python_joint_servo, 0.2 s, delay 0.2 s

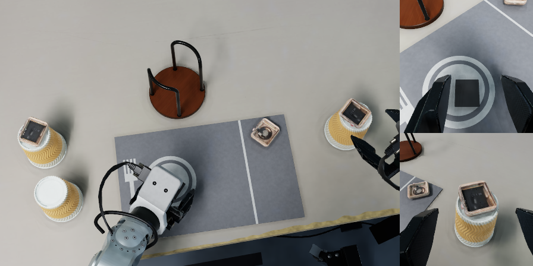R joints -9 -53 -27 -1 23 40 56, 320 -275 113, 77 45 -45, 50 -87 -1, 71. L joints -18 24 -17 -39 -22 73 -8, 277 48 44, 62 -50 -61, -63 -78 0, 50. Camera 73 32 938, 31 -3 -95, -11 -99 0
right.servo_j([-0.164, -0.926, -0.472, -0.018, 0.406, 0.694, 0.973])
right.gripper.move(0.071)
left.servo_j([-0.310, 0.414, -0.303, -0.683, -0.378, 1.268, -0.138])
left.gripper.move(0.050)

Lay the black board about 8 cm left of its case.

right.gripper.move(0.070)
left.servo_j([-0.263, 0.469, -0.248, -0.720, -0.403, 1.266, -0.175])
left.gripper.move(0.051)
